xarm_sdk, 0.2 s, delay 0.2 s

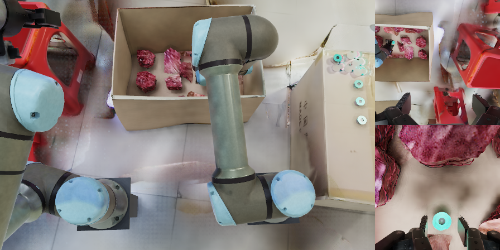R 601 -79 47, -1 -1 -100, -99 13 1, 47. L 368 322 814, 48 0 -88, 0 100 -1, 87. Camera -47 4 1377, 29 -1 -96, -4 -100 0
right.set_servo_cartesian([600.9, -78.9, 47.1, 179.7, -0.5, -97.6])
right.set_gripper_position(453)
left.set_servo_cartesian([368.0, 322.4, 814.3, -179.6, 28.5, -179.7])
left.set_gripper_position(849)

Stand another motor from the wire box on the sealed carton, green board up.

right.set_servo_cartesian([600.5, -79.6, 37.1, 179.6, -0.6, -97.6])
left.set_gripper_position(850)
